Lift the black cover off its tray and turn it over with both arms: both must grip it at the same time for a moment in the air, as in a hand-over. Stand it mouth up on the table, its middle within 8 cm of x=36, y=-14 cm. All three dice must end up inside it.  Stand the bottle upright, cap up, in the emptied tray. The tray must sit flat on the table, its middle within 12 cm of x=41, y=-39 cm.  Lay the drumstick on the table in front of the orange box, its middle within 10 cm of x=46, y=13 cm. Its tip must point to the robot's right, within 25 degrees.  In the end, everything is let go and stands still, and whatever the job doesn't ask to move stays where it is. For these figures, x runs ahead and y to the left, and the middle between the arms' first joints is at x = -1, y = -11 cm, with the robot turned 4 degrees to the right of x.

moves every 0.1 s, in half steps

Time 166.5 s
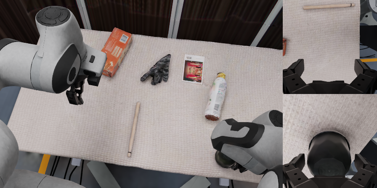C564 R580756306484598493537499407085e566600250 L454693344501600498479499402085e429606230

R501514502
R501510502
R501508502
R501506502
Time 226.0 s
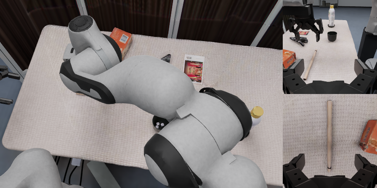C564 R457731373500600500515500599085e526623286 L395706351594534494494499400085e375627258

hold
hold
hold
hold
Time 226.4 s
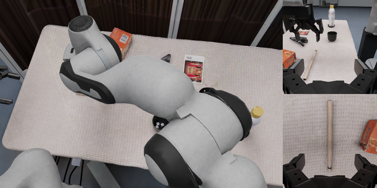C564 R457731373500600500515500599085e526623286 L395706351594534494494499400085e375627258

hold
hold
hold
hold
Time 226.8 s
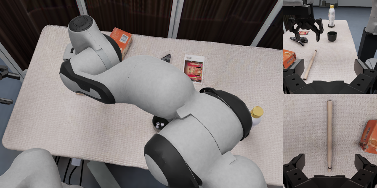C564 R457731373500600500515500599085e526623286 L395706351594534494494499400085e375627258

done
